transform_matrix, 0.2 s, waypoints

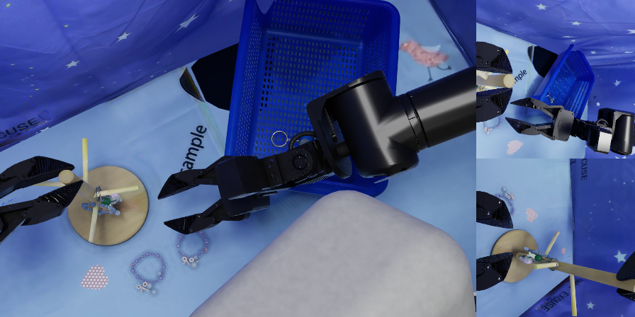R 294 81 132, 20 83 -52, 98 -20 6, 35. L 367 169 270, 9 -79 -61, -99 -11 0, 19. Camera 158 26 1012, 18 -9 -98, -44 -90 0
right matrix: 0.050 0.978 0.203 0.294 0.518 -0.199 0.832 0.081 0.854 0.063 -0.517 0.132; gripper: 0.035
left matrix: 0.068 -0.994 0.089 0.367 -0.604 -0.112 -0.789 0.169 0.794 0.000 -0.608 0.270; gripper: 0.019

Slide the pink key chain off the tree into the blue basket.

right matrix: 0.069 0.966 0.249 0.311 0.392 -0.255 0.884 0.079 0.917 0.037 -0.396 0.141; gripper: 0.039
left matrix: 0.070 -0.993 0.094 0.369 -0.611 -0.117 -0.783 0.171 0.789 -0.003 -0.615 0.268; gripper: 0.000
